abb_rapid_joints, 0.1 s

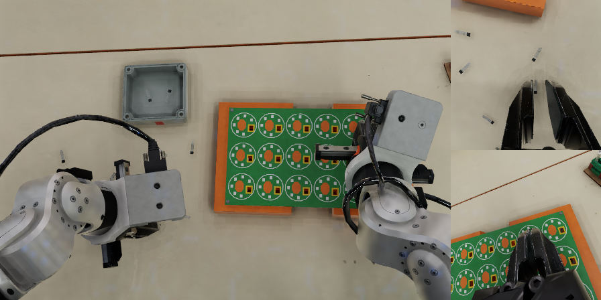R joints -33 -20 11 -12 64 59 -53, 360 -114 55, 76 -1 -64, -3 -100 -1, 1. L joints -57 67 -61 -14 -28 46 -49, 260 130 25, 6 -35 -94, -99 -17 0, 13. Camera 163 -12 690, 26 9 -96, 1 -100 -8
T_ROB_R: MoveAbsJ [-32.7,-20.2,10.7,-11.8,63.7,59.3,-52.7], vmax, fine, tool0;
T_ROB_R: g_MoveTo 1.2;
T_ROB_L: MoveAbsJ [-57.5,67.4,-60.8,-14.0,-28.3,45.5,-48.7], vmax, fine, tool0;
T_ROB_L: g_MoveTo 13.4;

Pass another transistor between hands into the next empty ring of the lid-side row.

T_ROB_R: MoveAbsJ [-32.7,-20.2,10.8,-11.8,63.5,59.3,-52.8], vmax, fine, tool0;
T_ROB_R: g_MoveTo 0.0;
T_ROB_L: MoveAbsJ [-57.9,67.3,-61.1,-13.3,-27.6,45.4,-49.2], vmax, fine, tool0;
T_ROB_L: g_MoveTo 13.7;
